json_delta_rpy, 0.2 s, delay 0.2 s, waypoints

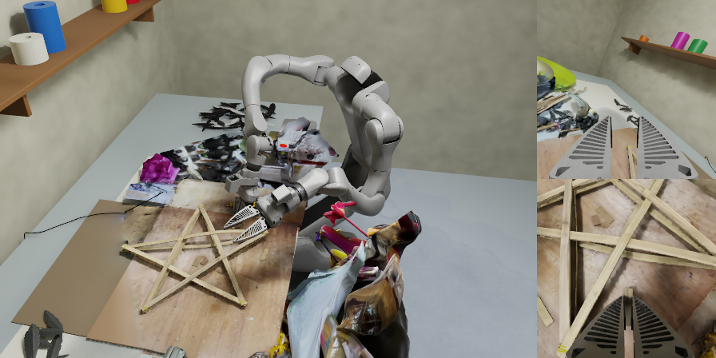R 513 83 49, 31 9 -95, 25 -97 0, 11. L 617 411 291, 95 26 -17, 31 -85 41, 43. Camera 887 1488 1247, -28 -78 -56, -94 34 0

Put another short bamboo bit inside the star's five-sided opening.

{"right": {"position": {"x": 1.7, "y": -1.3, "z": 21.2}, "rotation": {"roll": -0.1, "pitch": -0.1, "yaw": 0.6}, "grip": 0.07}, "left": {"position": {"x": 0.0, "y": 0.1, "z": -0.2}, "rotation": {"roll": -0.1, "pitch": 0.3, "yaw": -0.2}, "grip": 0.37}}
